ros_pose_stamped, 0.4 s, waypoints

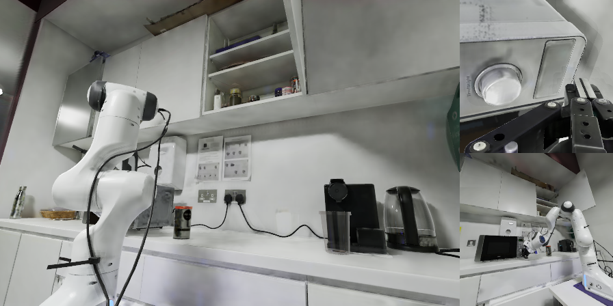R 408 450 438, 83 33 -44, -41 -17 -90, 0. Camera -373 -580 529, 85 47 25, 48 -88 3
pose: {position: {x: 0.4080, y: 0.4495, z: 0.4378}, orientation: {x: -0.705, y: 0.474, z: -0.297, w: 0.437}}
gripper: {position: 0.0000}

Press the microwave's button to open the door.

pose: {position: {x: 0.4398, y: 0.4596, z: 0.4431}, orientation: {x: -0.699, y: 0.470, z: -0.301, w: 0.447}}
